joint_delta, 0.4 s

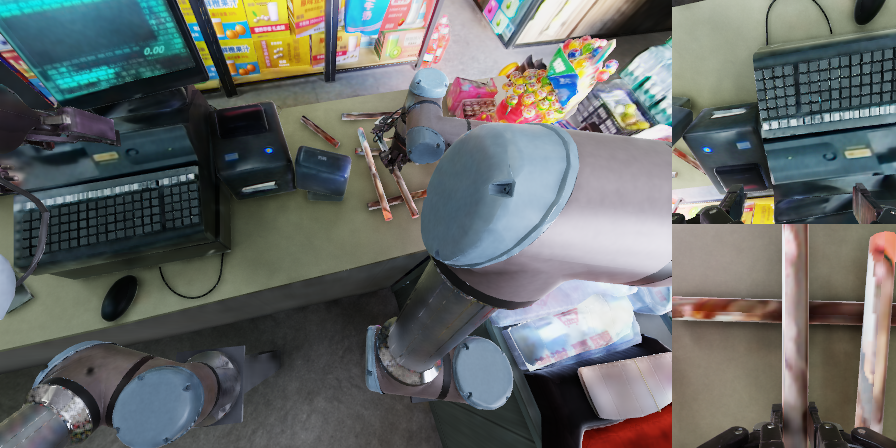R joints 79 -70 111 -130 -90 -23, 553 -256 45, 0 0 -100, -21 98 0, 22. L joints 71 -126 111 -103 -82 -16, 377 332 421, 48 -1 -88, 1 100 -1, 87. Camera 77 2 761, 38 -7 -92, -9 -100 4

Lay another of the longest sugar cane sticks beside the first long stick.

R535576324599498272478
